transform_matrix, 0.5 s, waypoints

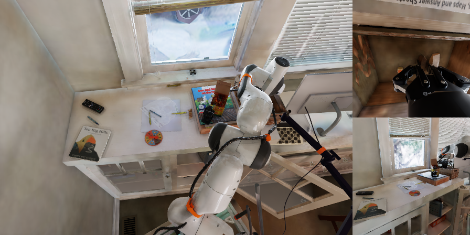R 418 -650 27, 14 -3 -99, 94 -32 14, 24. Camera -27 113 1013, 47 -25 -84, -47 -88 0
matrix: 0.326 0.936 0.135 0.418 0.945 -0.325 -0.031 -0.650 0.015 0.138 -0.990 0.027; gripper: 0.024

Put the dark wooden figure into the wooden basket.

matrix: 0.350 0.927 0.133 0.421 0.937 -0.346 -0.051 -0.653 -0.001 0.142 -0.990 0.031; gripper: 0.038
